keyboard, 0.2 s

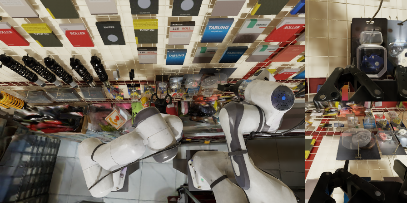R 353 772 321, -1 88 48, -100 0 0, 88. L 50 1057 420, 8 -38 92, 100 0 -9, 62. Camera 1640, -1 95 30, 100 1 0

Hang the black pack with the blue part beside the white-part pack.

L> x40
